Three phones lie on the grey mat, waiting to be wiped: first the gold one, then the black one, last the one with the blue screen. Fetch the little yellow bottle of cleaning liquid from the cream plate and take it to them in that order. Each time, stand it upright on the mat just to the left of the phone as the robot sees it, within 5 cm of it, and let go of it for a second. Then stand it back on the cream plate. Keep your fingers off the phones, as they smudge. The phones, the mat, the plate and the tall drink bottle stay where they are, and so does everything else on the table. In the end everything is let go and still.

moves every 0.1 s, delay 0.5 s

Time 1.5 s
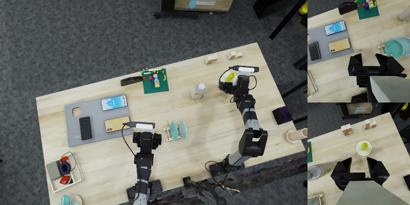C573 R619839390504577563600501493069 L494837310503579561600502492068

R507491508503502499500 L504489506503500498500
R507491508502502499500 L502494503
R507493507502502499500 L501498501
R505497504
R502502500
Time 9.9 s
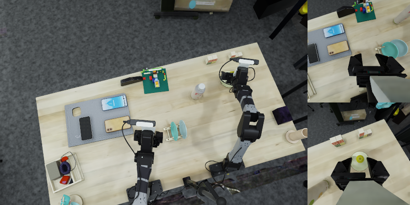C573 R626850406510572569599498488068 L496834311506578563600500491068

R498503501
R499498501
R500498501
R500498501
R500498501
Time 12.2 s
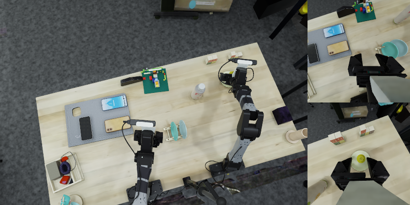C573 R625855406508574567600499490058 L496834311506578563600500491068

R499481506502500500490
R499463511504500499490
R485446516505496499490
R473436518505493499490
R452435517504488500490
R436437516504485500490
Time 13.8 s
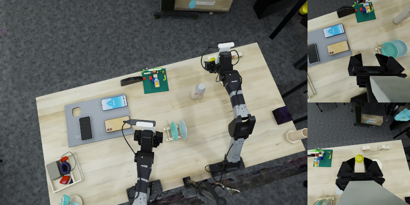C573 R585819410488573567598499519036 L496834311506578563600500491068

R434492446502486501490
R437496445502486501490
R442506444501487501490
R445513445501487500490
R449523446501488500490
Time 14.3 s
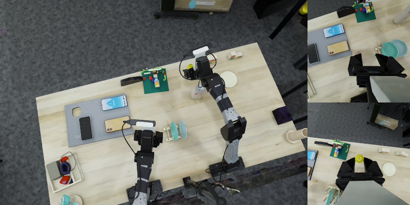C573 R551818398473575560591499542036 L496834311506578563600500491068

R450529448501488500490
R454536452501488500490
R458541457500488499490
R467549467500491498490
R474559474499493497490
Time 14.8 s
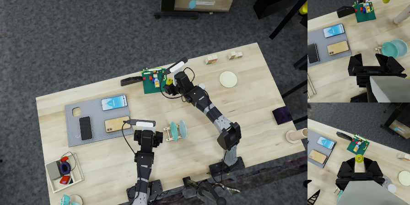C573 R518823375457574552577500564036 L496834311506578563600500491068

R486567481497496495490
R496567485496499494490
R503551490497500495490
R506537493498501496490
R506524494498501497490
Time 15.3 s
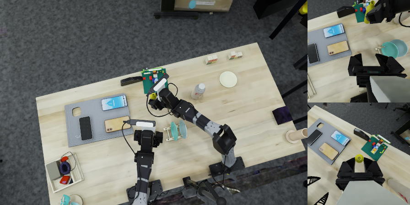C573 R499834361446570547566500575036 L496834311506578563600500491068

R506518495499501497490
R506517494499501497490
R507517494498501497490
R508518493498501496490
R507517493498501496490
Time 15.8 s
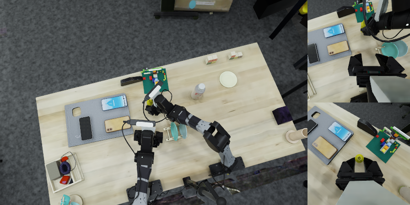C573 R495851358446572544563500577036 L496834311506578563600500491068

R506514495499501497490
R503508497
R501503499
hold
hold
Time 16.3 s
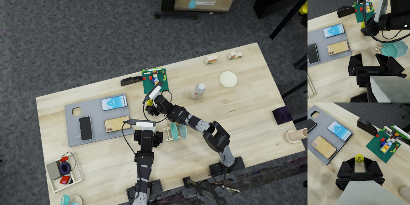C573 R495852358447572544564500577036 L496834311506578563600500491068

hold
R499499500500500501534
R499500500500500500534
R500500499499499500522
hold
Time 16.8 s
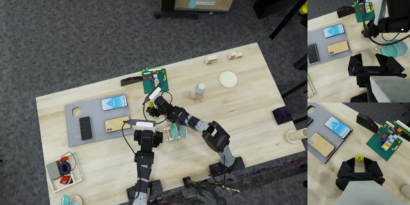C573 R497855357449574544564499577036 L496834311506578563600500491068

hold
hold
hold
hold
R503489499
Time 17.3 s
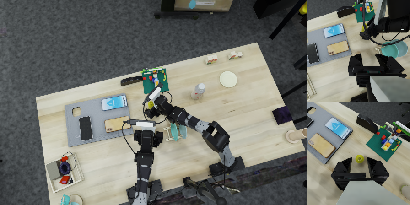C573 R496855357448573544564499577068 L496834311506578563600500491068

R505479497
R516460491501501501500
R524439487503502503500
R540427487505505505500
R552428489505508506500
R564442496503510503500
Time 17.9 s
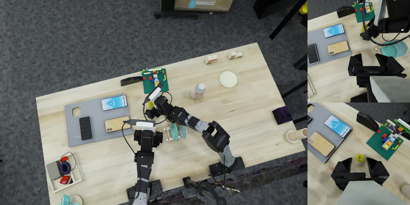C573 R498856356450576542564500577068 L496834311506578563600500491068

R570453503501512501500
R568456506501512501500 L500501513
R565455505502511501500 L501503525
R552458502503508502500 L501507549
R541463499503506502500 L501511563
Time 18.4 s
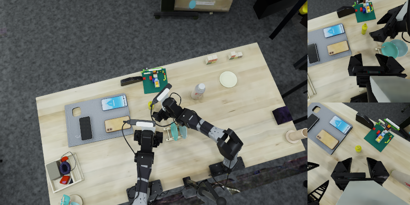C573 R514838348452577543567500574068 L496834311506578563600500491068

R524476497503502501500 L500511571497500500500
R511484498503500501500 L500510571
R504488499503499501500 L501511559
R504489499 L501513545
R504489499503500501500 L500513523
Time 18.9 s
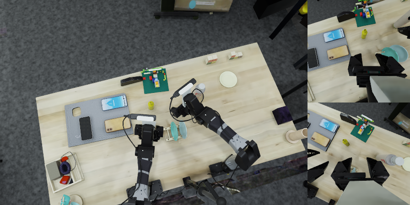C573 R537825350460578549577500563068 L497834323506576564600500491068

R503489500503500501500 L500509511
R503490500 L499506504
R503493500 L499505504
R502497500 L499506503
L499506503
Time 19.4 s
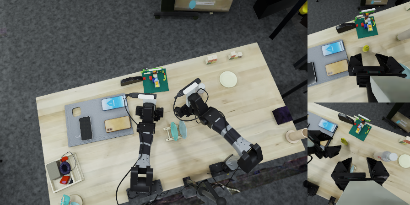C573 R541822350461578549578500562068 L498838348506577563600500492068

L499506502
L500504501
L500502500
hold
hold
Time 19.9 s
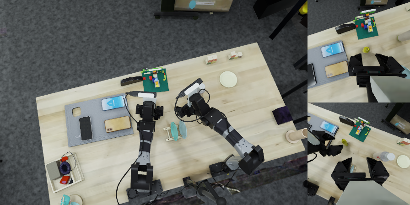C573 R541819349460576551578499562068 L497838349506577563600500491068

L500510506
L500520512
L501536516
L501547517
L501543512
L500536506497499500500
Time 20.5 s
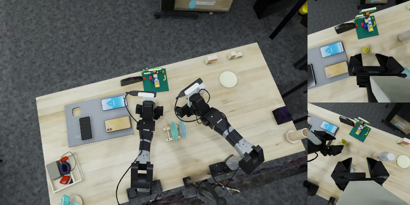C573 R541819349460576551578499562068 L497840350506578563600499491068

L500520500
L500511497
L499509494
L499509493
L499509493
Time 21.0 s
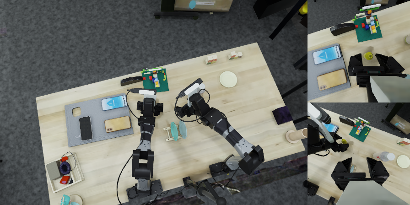C573 R541819349460576551578499562068 L498852358506577564600499491068

L499509493497499500500
L499509493497499500500
L499509493
L499508494
L500506496
L500503498
L500502498
L501502498
hold
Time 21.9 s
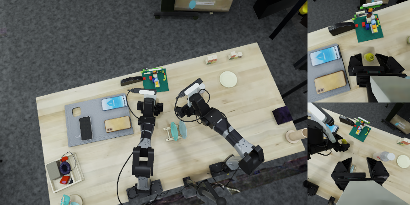C573 R541820349460576551578499562068 L498855358506577563600499491068

hold
hold
hold
L500500500500500501460
L500500500500500501460
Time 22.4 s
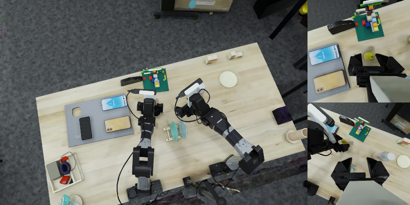C573 R541820349460576551578499562068 L498856358506578563600499491068

L499499500500500501469
L498500501500500501480
L499500501500500501481
L499499501500500500481
L499482505502500500490
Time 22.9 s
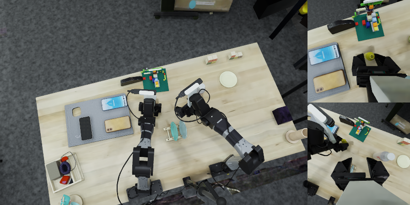C573 R541820349460576551578499562068 L498856358506578563600499492041

L499464510504499500490
L486446505505494500490
L473429503508489500490
L450426496511483500490
L431426492514480500490
L421441483512478500490
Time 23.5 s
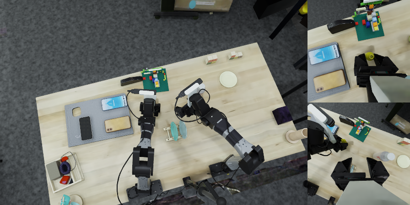C573 R541820349460576551578499562068 L498856357506579561600499492035

L420460474508479501490
L424478467504480500490
L426485465503481500490
L427484465503481500490
L428482466504482501490
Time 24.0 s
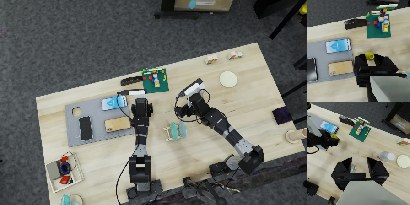C573 R541820349460576551578499562068 L478841351493579561599500512035

L430483469505483502490
L431487470506484502490
L441497475506486502490
L450509480505488502490
L472523489503494501490
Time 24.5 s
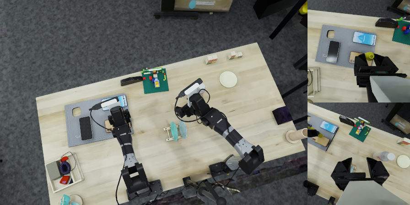C573 R541820349460576551578499562068 L444841336475581553591500542035

L486533494
L497529498
L499519500
L500505503
L499498504502502501490
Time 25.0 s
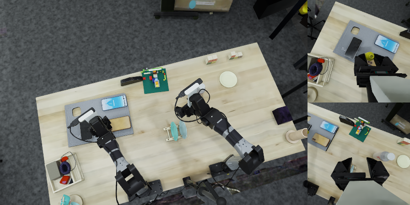C573 R541820349460576551578499562068 L418844324460578549578500563035

L500498503
L500498503
L500498503
L500497503
L500498503
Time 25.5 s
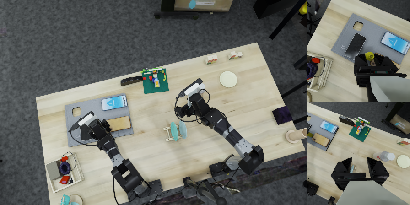C573 R541820349460576551578499562068 L418853323461579548577500563035

L500498502
L500498502
L500498501
L500498501
L500498501
L500498500
L499498500501500500533
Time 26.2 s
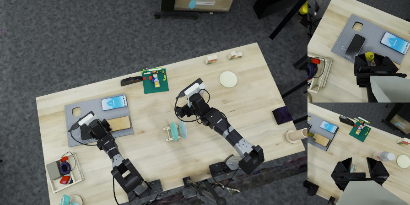C573 R541820349460576551578499562068 L418853324461578548578500563035

L499498500501500500533
L500499500500500500522
hold
hold
hold
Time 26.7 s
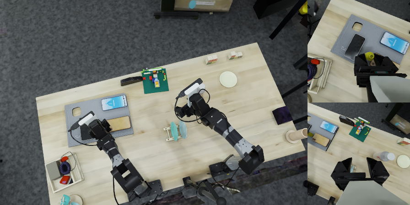C573 R541820349460576551578499562068 L418853324461578549578500562040

hold
hold
hold
hold
hold
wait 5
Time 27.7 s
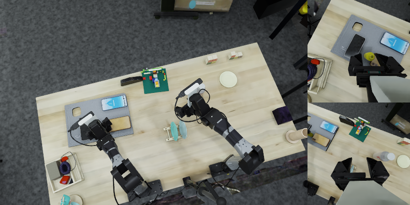C573 R541820349460576551578499562068 L418853324462578549578499562067

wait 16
L499499500501500500460
L499499500501500500460
L500499501500500500469
L500499501500500500481
L499499500500500500481
L499499500501500500481
L496482505502499502490
L493465508503498503490
L480448507504496503490
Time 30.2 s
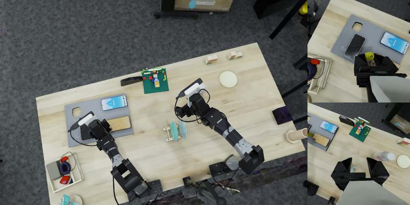C573 R541820349460576551578499562068 L418853324462578549578499562035

L468434505506493504490
L446444499506490504490
L430461492504488504490
L423487489502488501490
L425514488498490498490
L442540489496493496490
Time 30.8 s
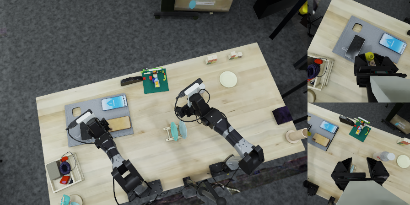C573 R541820349460576551578499562068 L416847324463580547578499563035

L455549492497494496490
L473547497498496497490
L483542501499497498490
L491533502
L496530499
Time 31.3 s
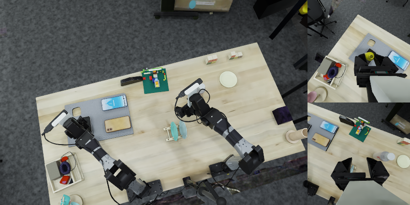C573 R541820349460576551578499562068 L387834320451576543566500575035

L501529496498499497490
L503529494498499496490
L503527494497499495490
L503525494497499496490
L502524494498499496490
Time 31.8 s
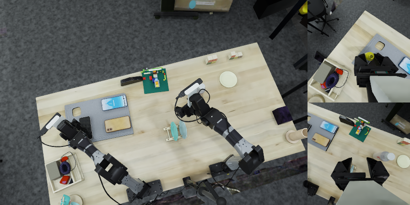C573 R541820349460576551578499562068 L377846321449575541563500578035

L503523494498499496490
L502521495498499496490
L502513497499499497490
L501504499
hold
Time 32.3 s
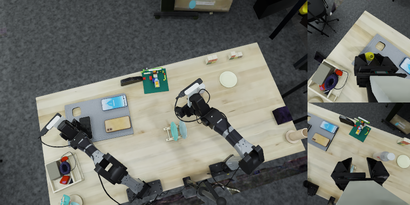C573 R541820349460576551578499562068 L377847320449575541563500578035

hold
hold
hold
L500498501
L500498501
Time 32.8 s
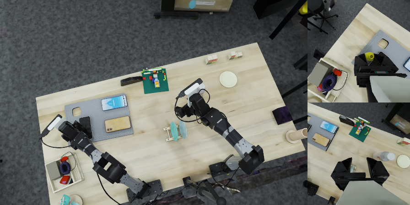C573 R541820349460576551578499562068 L378853319451578539562500578035

L500498500
L500498500
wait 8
L500499500500500500533
L500499500500500500533
L500498500500500500522
hold
hold
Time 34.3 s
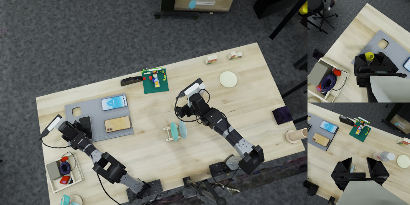C573 R541820349460576551578499562068 L378853319451578539562499579035

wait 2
L499498500
L499498501
L499498501
L499498501
L499498501
L499498501
L499498501
L499497501
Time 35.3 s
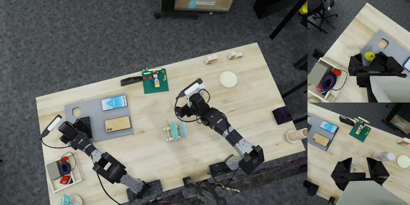C573 R541820349460576551578499562068 L378854319452578539562499579067

L499498501
L499497501
L499497501
L499497501
L499498501
L499497501
L499498501
L499497501
L499498501
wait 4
L500500500500500500460
L500500500500500500460
L500500500500500500469
L500500500500500501481
L500500500500500501481
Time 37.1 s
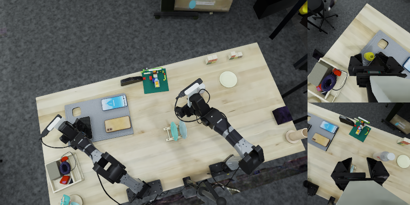C573 R541820349460576551578499562068 L378853319451578539562499579067

L500501500499500500481
L497483503501501502490
L493466506502502504490
L500450515503505504490
L508439521503508504490
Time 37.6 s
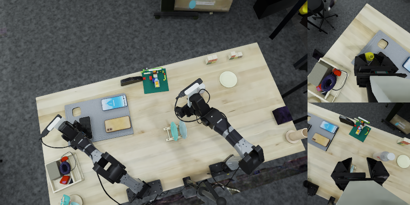C573 R541820349460576551578499562068 L378853319451578539562499579035

L526449537502511504490
L540462554502514504490
L553482565501516502490
L556496564499515500490
L550506558499513500490
L545514555498511499490
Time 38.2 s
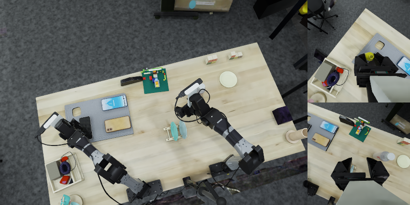C573 R541820349460576551578499562068 L378842321452578540563499578035

L536537543496509498490
L530555534494507497490
L517562518494505497490
L509565506493503497490
L506560497493501497490
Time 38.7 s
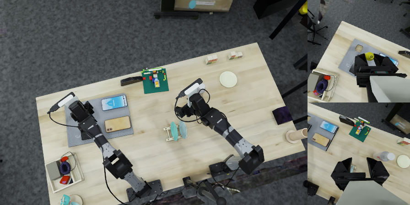C573 R541820349460576551578499562068 L401830349461574554580498560035

L505555495493501497490
L505545494493501497490
L505538494493501497490
L505534494493501497490
L505534494493501497490
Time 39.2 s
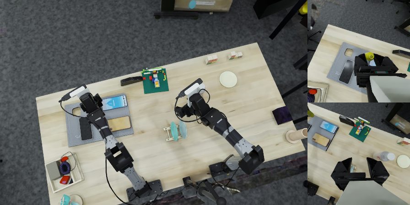C573 R541820349460576551578499562068 L408841360465574558584498554035

L505534494494501498490
L505533495494501498490
L504530495494500498490
L503519497496500499490
L502507498
L501498500
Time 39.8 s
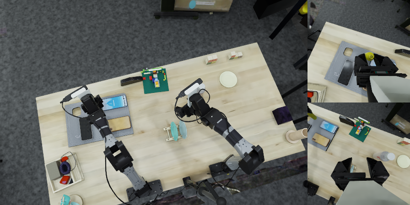C573 R541820349460576551578499562068 L408845360465574557584498554035

L501497500
L501497500
L501498500
L500498500
L500498500
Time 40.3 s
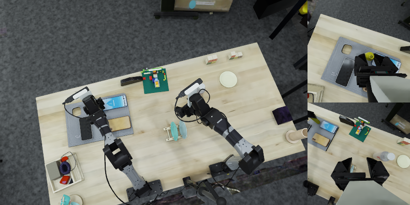C573 R541820349460576551578499562068 L409853358467578553584499554035

L500497500
L500497500500501500533
L500497500500501500533
L500497500500500500522
L500497500
L500497500
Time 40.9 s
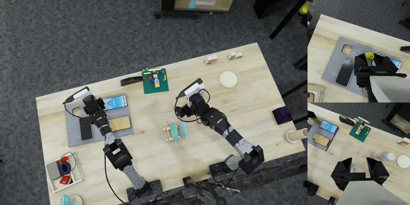C573 R541820349460576551578499562068 L409853358466578553584499554035

L500497500
L500497501
L500497501
L499496501
L499496502
L499496502
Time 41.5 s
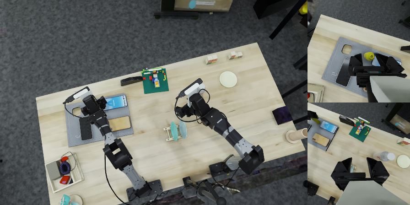C573 R541820349460576551578499562068 L409853358467578553584500554066

L499496502
L499496502
L499496502
L499496502
L499496502
L499496502
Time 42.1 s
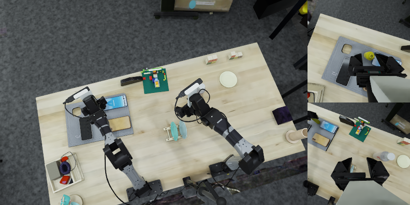C573 R541820349460576551578499562068 L410853358467579552584500554066

L499496502
L499497501
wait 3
L500499500501500500460
L500499500501500500460
L500500500500500500469
L500500500500500499481
L500500500500500499481
L500500500500500500481
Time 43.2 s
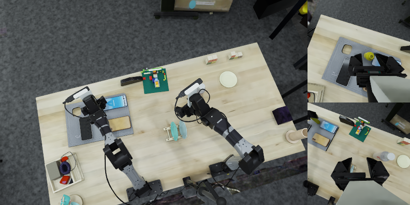C573 R541820349460577551578499562068 L409853358467578552584500554056

L498481503502500501490
L496463507504501502490
L512447508504506502490
L528437507505510503490
L557449505504515502490
L576460507504519502490
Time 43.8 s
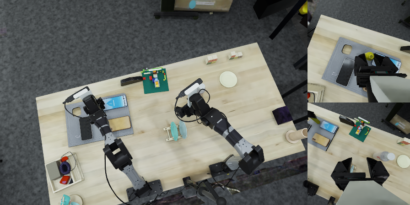C573 R541820349460577551578499562068 L409853358467578552584500554035

L591484501501521501490
L593505497498520500490
L590518493495519499490
L587519492495518499490
L584515492497518500490
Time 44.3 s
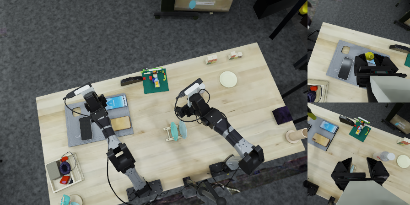C573 R541820349460577551578499562068 L419836359470577557588499547035

L583512492498517500490
L581512492498517501490
L580515493499516501490
L568525493499514501490
L556534492498511501490
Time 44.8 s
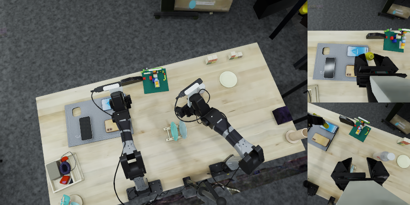C573 R541820349460577551578499562068 L457835360487577562598499522035

L532542491497506501490
L516548492496502501490
L503550491494499501490
L498551490492498501490
L498543489492499502490
